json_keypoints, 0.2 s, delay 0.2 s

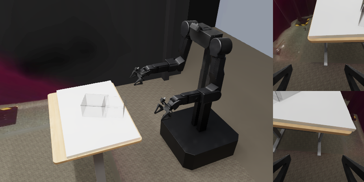R 606 -264 68, 84 -8 -53, -1 -99 14, 99. L 616 274 86, 86 10 -51, 4 -99 -13, 99. Base. Camera 1265 1439 1208, -31 -76 -56, -93 38 0
{"right": {"points": [504.6, -254.8, 131.9, 606.1, -205.5, 59.6, 605.5, -323.3, 76.5]}, "left": {"points": [513.3, 262.4, 147.0, 618.4, 215.0, 78.8, 614.0, 332.8, 93.8]}, "base": [0.0, 0.0, 0.000]}

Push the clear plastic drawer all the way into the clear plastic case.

{"base": [19.5, -2.7, 0.000]}
